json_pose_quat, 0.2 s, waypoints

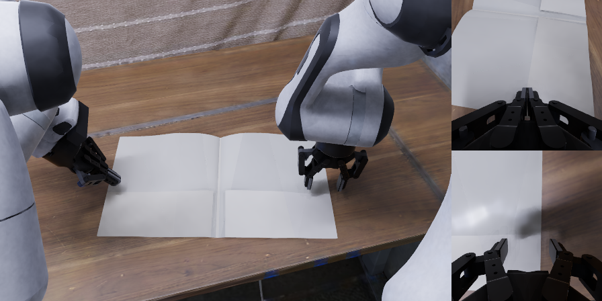R 439 -290 42, 1 6 -100, -30 -95 -6, 55. L 566 132 53, -9 -61 -78, -99 14 1, 1. Camera -217 112 855, 69 -20 -70, -28 -96 0
{"right": {"position": [0.439, -0.290, 0.042], "rotation": [0.031, -0.988, 0.152, -0.002], "gripper": 0.055}, "left": {"position": [0.566, 0.132, 0.053], "rotation": [0.251, 0.621, -0.711, 0.213], "gripper": 0.001}}

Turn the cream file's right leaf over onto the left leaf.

{"right": {"position": [0.441, -0.291, 0.036], "rotation": [0.032, -0.989, 0.148, -0.004]}, "left": {"position": [0.568, 0.130, 0.049], "rotation": [0.256, 0.616, -0.712, 0.218], "gripper": 0.000}}
